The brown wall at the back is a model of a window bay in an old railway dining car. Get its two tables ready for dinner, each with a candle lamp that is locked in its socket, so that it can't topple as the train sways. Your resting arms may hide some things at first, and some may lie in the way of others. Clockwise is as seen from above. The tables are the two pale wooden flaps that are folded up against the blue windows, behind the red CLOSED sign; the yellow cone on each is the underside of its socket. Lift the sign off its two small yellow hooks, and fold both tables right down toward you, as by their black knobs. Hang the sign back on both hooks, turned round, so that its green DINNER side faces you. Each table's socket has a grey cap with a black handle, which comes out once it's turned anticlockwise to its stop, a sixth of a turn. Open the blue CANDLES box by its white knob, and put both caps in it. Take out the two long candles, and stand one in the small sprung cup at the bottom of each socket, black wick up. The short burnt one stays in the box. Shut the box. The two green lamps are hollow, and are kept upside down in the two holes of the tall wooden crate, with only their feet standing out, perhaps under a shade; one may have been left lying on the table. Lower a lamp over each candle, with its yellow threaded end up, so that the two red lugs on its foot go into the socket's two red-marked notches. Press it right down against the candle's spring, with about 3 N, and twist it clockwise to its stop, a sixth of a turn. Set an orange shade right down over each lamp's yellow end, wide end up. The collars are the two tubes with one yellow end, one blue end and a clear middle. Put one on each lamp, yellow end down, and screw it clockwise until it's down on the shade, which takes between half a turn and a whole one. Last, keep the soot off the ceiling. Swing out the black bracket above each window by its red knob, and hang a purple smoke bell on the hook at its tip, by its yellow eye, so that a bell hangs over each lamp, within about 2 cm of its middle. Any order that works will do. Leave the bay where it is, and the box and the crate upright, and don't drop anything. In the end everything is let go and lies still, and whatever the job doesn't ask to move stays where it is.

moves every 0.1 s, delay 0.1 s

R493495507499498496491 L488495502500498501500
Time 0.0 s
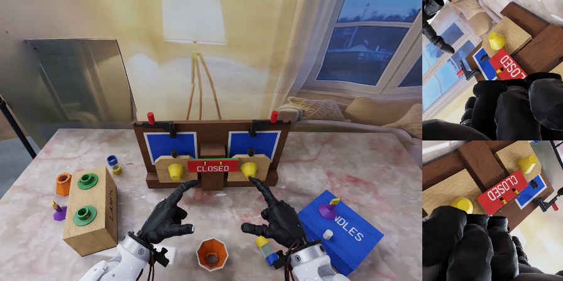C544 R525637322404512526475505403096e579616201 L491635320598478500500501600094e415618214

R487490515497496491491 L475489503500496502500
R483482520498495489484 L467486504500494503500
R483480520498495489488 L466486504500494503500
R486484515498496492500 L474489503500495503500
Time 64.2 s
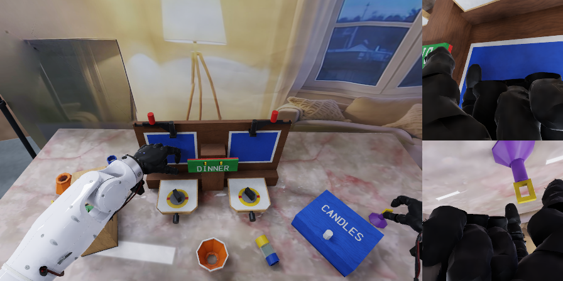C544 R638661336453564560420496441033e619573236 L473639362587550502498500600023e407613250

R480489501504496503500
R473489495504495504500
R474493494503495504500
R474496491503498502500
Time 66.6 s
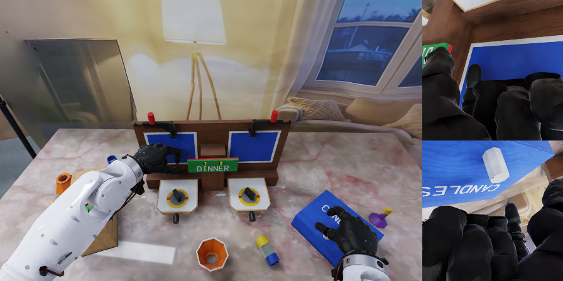C544 R580652322449550570419500441033e618578232 L473639362587550502498500600023e407613250

R493502495
R495501496
R497500497
R498500498
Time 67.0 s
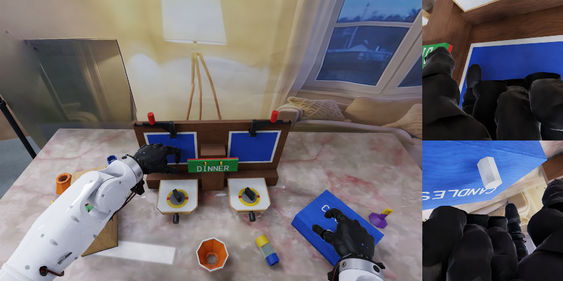C544 R578652321450550570419500442033e618579232 L473639362587550502498500600023e407613250

Re500503496
hold
hold
hold
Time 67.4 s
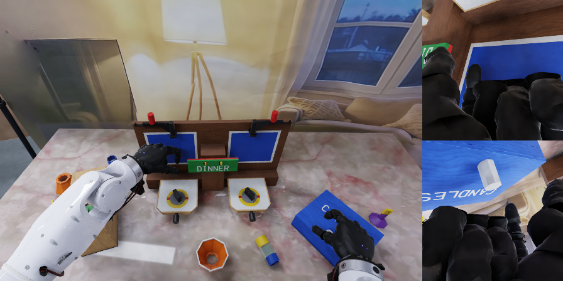C544 R578652320450550570419500442033e618580231 L473639362587550502498500600023e407613250

hold
hold
hold
R505507499
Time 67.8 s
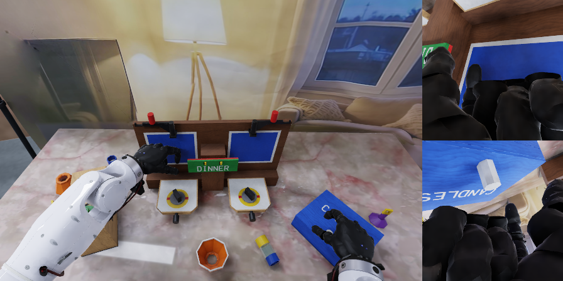C544 R578652320450550570419500442033e618580231 L473639362587550502498500600023e407613250

R509513499
R511516498
R507510498
R505508497
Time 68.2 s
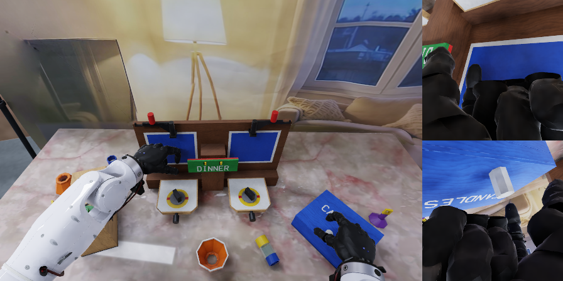C544 R580656320450550571419500442033e617581231 L473639362587550502498500600023e407613250

R505508497
R505509497
R504508497
R503506498e499504494
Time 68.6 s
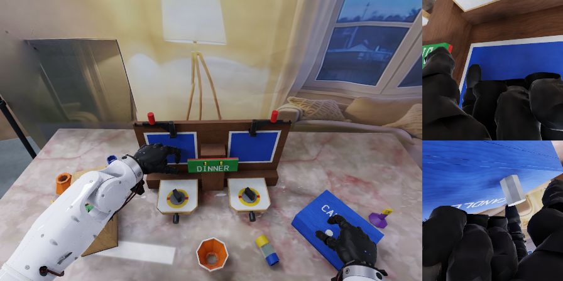C544 R582659319450550571419500442033e617582231 L473639362587550502498500600023e407613250

R504506498e499504493
R505507498
R504506498
R502503499500500500465
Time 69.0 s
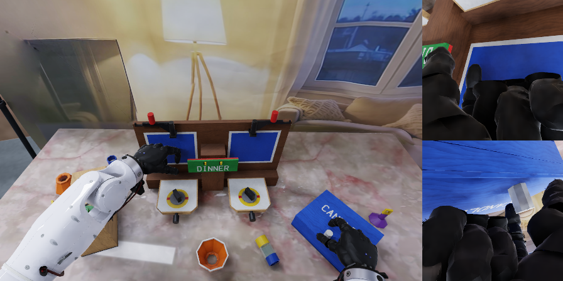C544 R583661318450550570419500442033e616583229 L473639362587550502498500600023e407613250

R501501500500500500465
R502501499499500500489
R501501499499500500488
R501501499499500500488
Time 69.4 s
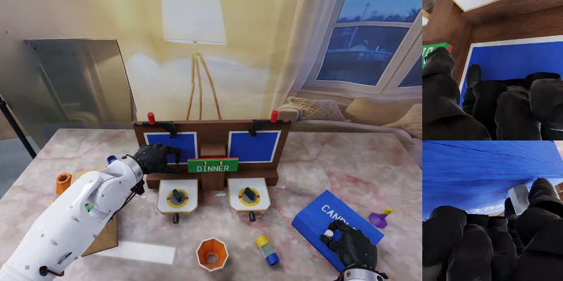C544 R583661319449550570419500442015e617583229 L473639362587550502498500600023e407613250

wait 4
R502497501498500503490
R503492502496500506490
R505484504493500509490
R506477506491500512490
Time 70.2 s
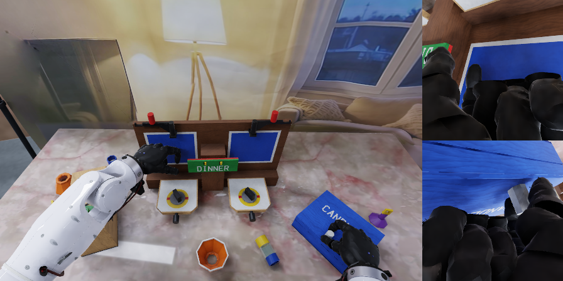C544 R584660318446550567419490442015e618579229 L473639362587550502498500600023e407613250

R509472509491500514490
R510472511491500514490
R512473513491500514490
R513474514491500514490
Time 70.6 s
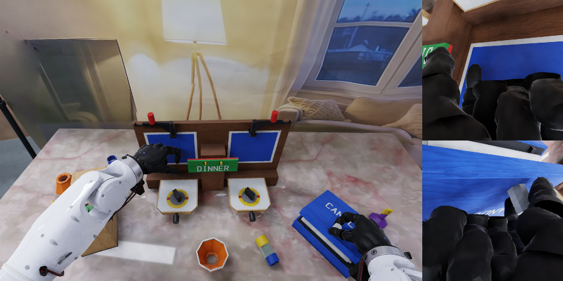C544 R587652320435547560424464446014e622565227 L473639362587550502498500600023e407613250

R515475515491500513490
R517476516492500513490
R518477517492500513490
R520479518491501513490
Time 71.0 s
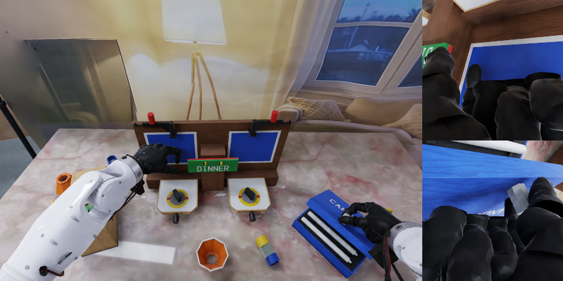C544 R592645324425541552435440453014e623555225 L473639362587550502498500600023e407613250

R521481519491501513490
R523482520491501513490
R524484521491501514490
R525486521491502513490
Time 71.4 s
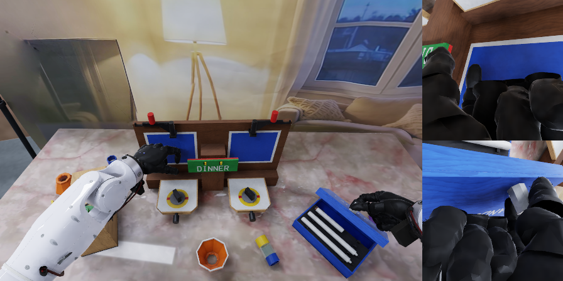C544 R598639328417531546451420465014e623555226 L473639362587550502498500600023e407613250

R525489521491502513490
R525491521491502513490
R525494521492502513490
R524496520492502512490
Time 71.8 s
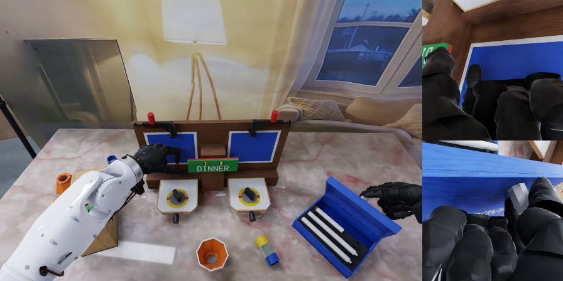C544 R606636334411519542470407478014e622564232 L473639362587550502498500600023e407613250

R518497516495502508490
R515499513496502506490
R512501510496501506490
R511501510496501505490
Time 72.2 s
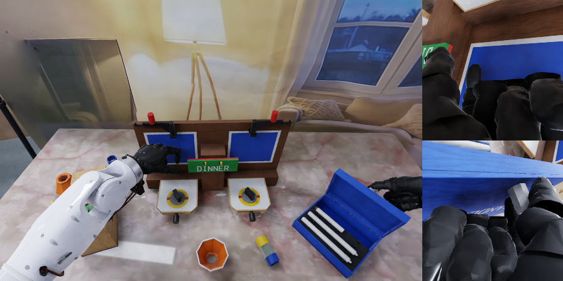C544 R612635339410511541483402487014e619572241 L473639362587550502498500600023e407613250

R508501507497501503490
R507501507498501502490
R507502506498501503490
R508502507497501503490
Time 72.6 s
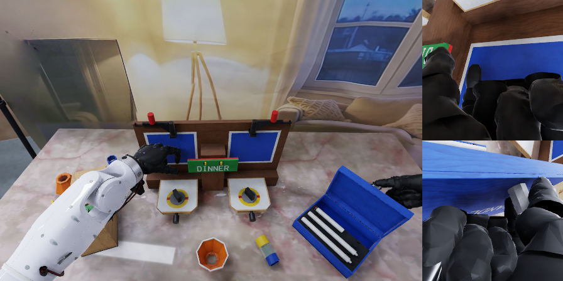C544 R615635341409506541489401492014e616575249 L473639362587550502498500600023e407613250

R508502507497500503490
R506501506
R503501504
R502501502
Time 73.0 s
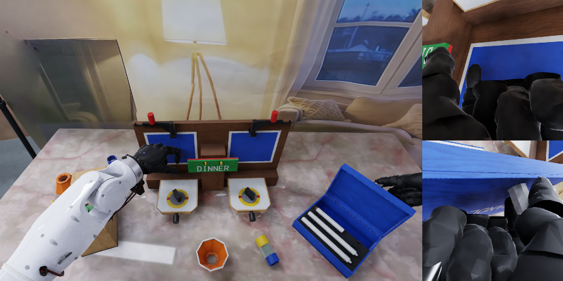C544 R617635342409503541494400495014e612576256 L473639362587550502498500600023e407613250

R501501501500500499527
R501501501500500499527
R501501501500500499519
hold
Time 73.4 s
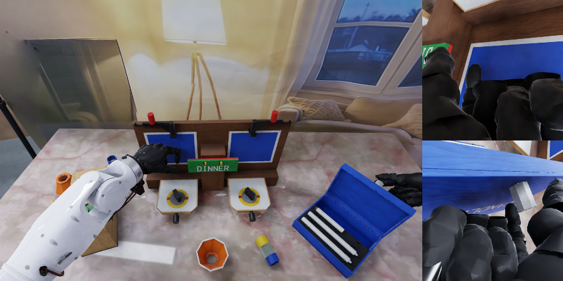C544 R618636342409504541493400495034e612576256 L473639362587550502498500600023e407613250

hold
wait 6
R507497495 L488495495501498496500
R514494491 L476491489502495492500
R519488487500499499500 L467488489501493491500
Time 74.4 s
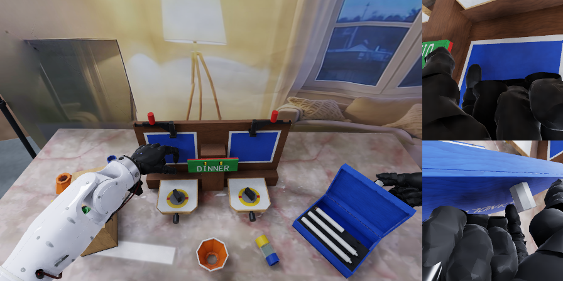C544 R618635341409504541493400495035e612575256 L470637361589546504496499600023e406613248

R520484485501498497500 L467486491501494491500
R517484488501498497500 L472486494502495493500
R510482489502496495500 L472486492502495493500
R505477490503493493500 L472484490502494492500
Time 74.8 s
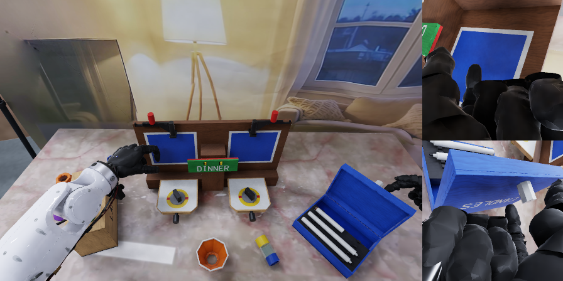C544 R625630336408507538489401494035e615572253 L458632358593534512488499599023e401611239

R505476489502492493500 L470485490502494492500
R499478492502491493500 L472486487502494492500
R494479494502491492500 L470485485502494492500
R491480494501490492500 L472486484502494493500
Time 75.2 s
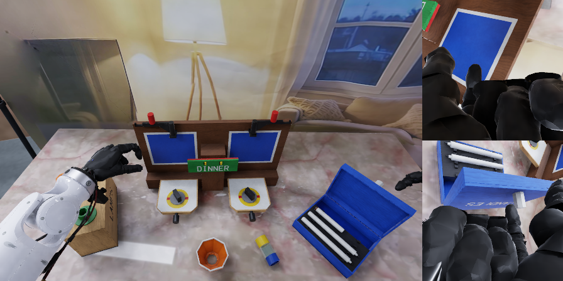C544 R625621332405517527480403490035e618567248 L447625355595522521479498598023e398610231

R487484496501490492500 L471486484502494493500
R482487498501490492500 L471485484502494492500
R481490498500489492500 L471485485502493492500
R477493500499489493505 L472485485502493493500
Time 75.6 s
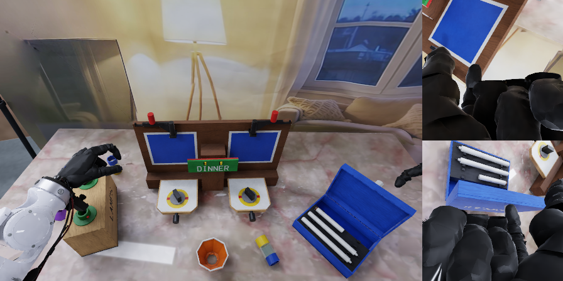C544 R620616331405528514470406486035e619564245 L435619349595510530470498595023e396608221

R472496502499489494505 L472485483502494492500
R470498503500488494500 L472485484502494492500
R467500505500488494500 L483492491501496496500
R464502506499488494500 L495498496
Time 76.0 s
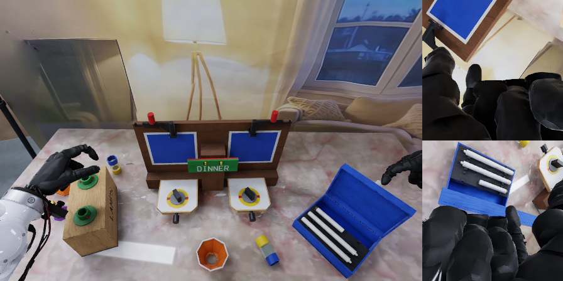C544 R610615332407538499463409482039e619564247 L424613344593499538462500593023e396606213

R464503506499488495500
R465503506500488495500
R465503506501488494500
R464503506501488494500
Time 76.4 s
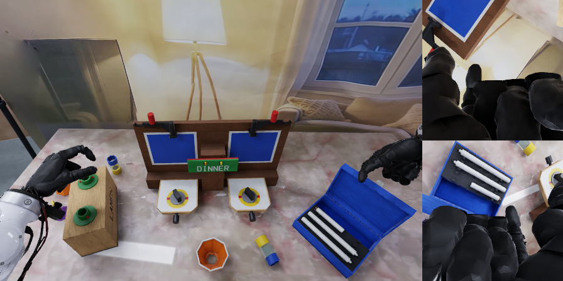C544 R596616335413545483459412476039e617565252 L424613343592499538462500592023e397606212

R463503507501488494500
R462504507501488494500
R466503506501489495500
R467503506502488494500
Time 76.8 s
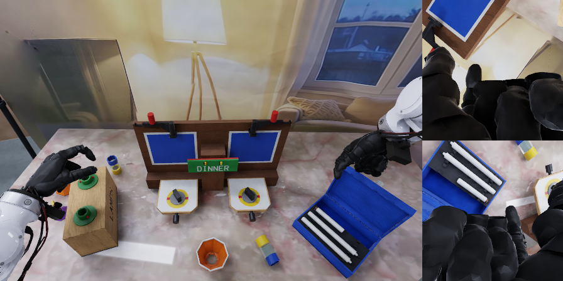C544 R582618338421553470456416468039e613566259 L424613343592499538462500592023e397606212

R465504507504487493500
R470503505503489495500
R471504504504488495505
R468505505505486493505
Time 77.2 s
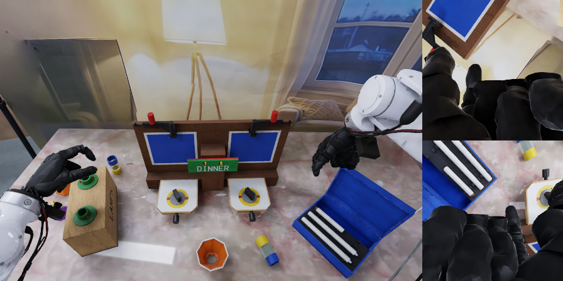C544 R570620341432562460454422457040e609566265 L424613343592499538462500592023e397606212

R474503503503489495500e491495512
R476504502504489496500e492495510
R475506504506486494500
R466509501507482494500
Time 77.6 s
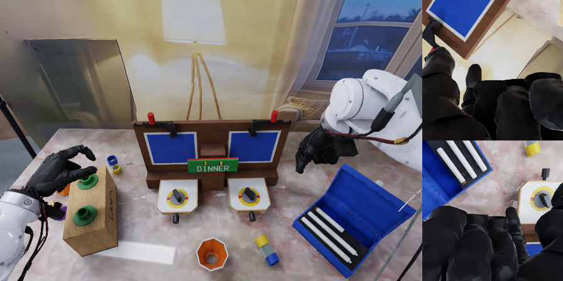C544 R561622343445570454456429445043e606566270 L424613343592499538462500592023e397606212

R467510500507482494500
R469512497506483494500
R468513496506483495500
R468514494506482495500
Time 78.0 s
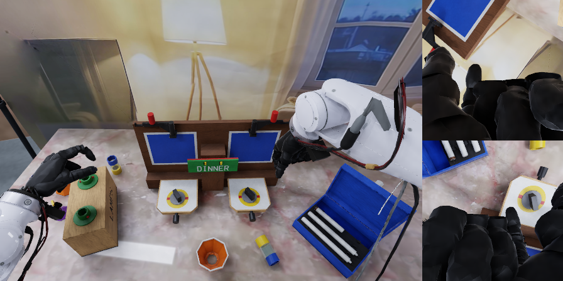C544 R548626344464579450466439428043e601567275 L424613343592499538462500592023e397606212

R469515493506482494500
R468515492505482494505
R467515492505483494505
R465515492507484493500
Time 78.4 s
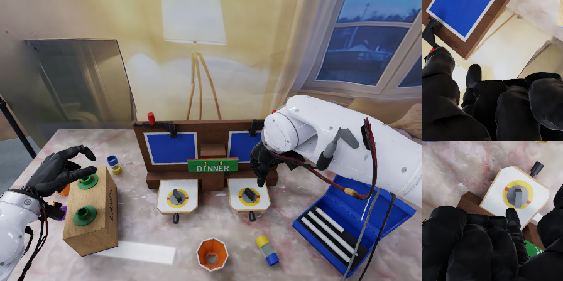C544 R536631343484586451481449416047e596568279 L424613343592499538462500592023e397606212

R464514492507484492500
R477509493504490496500
R477506496505491496500e487507506
R472508498508489494500
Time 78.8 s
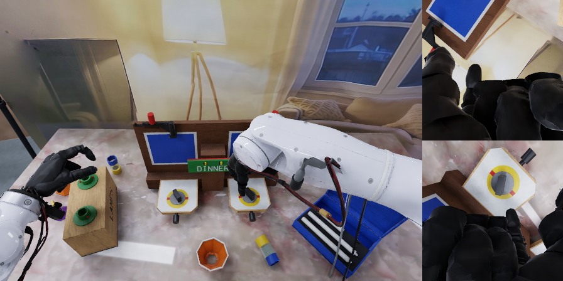C544 R524636342501591458493458410048e589570284 L424613343592499538462500592023e397606212

R473508493504490496500
R475507495505491496500
R471506499508490494500
R473505497506491496500
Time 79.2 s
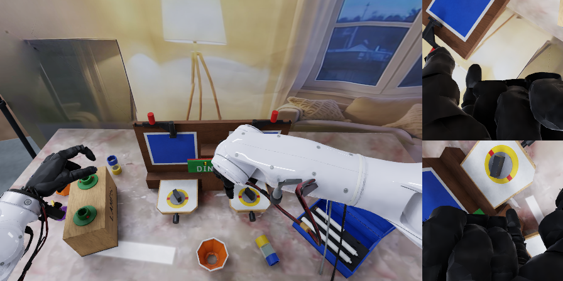C544 R514638342513594468503467406048e582572287 L424613343592499538462500592023e397606212

R473505498507491496500
R469505501509490495500
R472505498507491496500
R475505500507492495500
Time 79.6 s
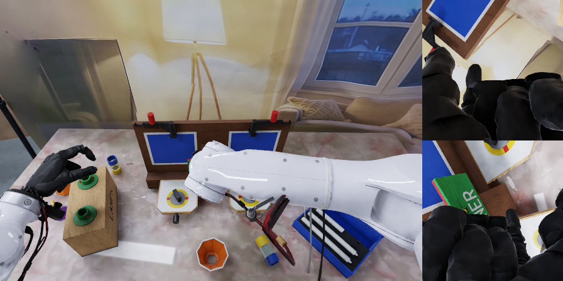C544 R501640342523595481514477404048e573572291 L424613343592499538462500592023e397606212

R470506502510490494500
R474505499507492496500e478507503
R476507500507491496500e479508501
R471510502509489495500
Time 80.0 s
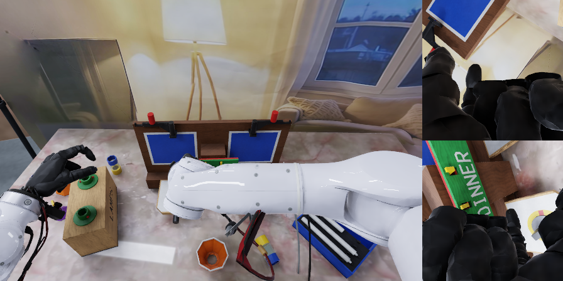C544 R491641343531595496525488404048e564573293 L424613343592499538462500592023e397606212

R476508498505492496500
R482509498504493496500
R482508502506492495500
R480510499506491495500
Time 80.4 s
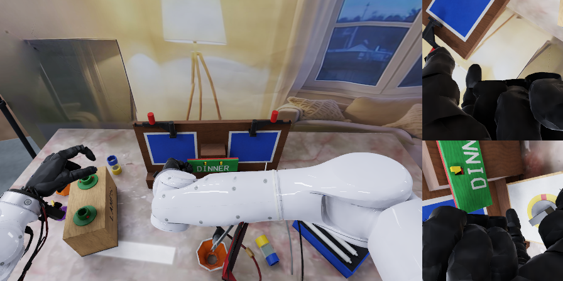C544 R482644344537592509536495407048e556575293 L424613343592499538462500592023e397606212

R488507499503495497500
R492506499502496498500
R491505500503495498500
R491506498502495497500
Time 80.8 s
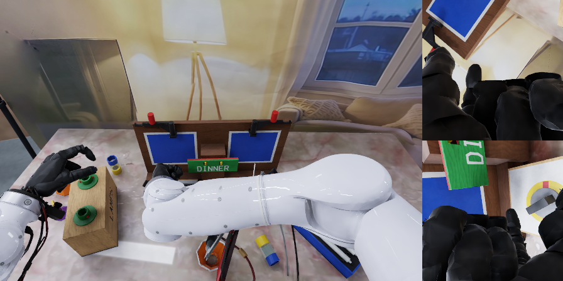C544 R476646345540590518544498410048e551576293 L424613343592499538462500592023e397606212

R493506499501496498500
R493505500502497498500
R494505499502497498500
R493504498501497498500
